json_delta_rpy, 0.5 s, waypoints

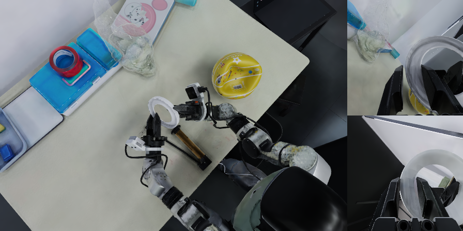R 370 -40 230, 47 64 61, 55 33 -77, 24. L 415 7 164, 67 -72 17, -54 -32 78, 24. Camera 189 139 977, 21 -21 -95, -72 -70 -1

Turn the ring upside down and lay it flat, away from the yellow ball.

{"right": {"position": {"x": -2.2, "y": 3.4, "z": 0.8}, "rotation": {"roll": -0.2, "pitch": 0.1, "yaw": 0.9}, "grip": 0.00}, "left": {"position": {"x": -0.3, "y": -3.1, "z": 2.2}, "rotation": {"roll": 0.1, "pitch": -0.3, "yaw": -0.5}, "grip": 0.00}}
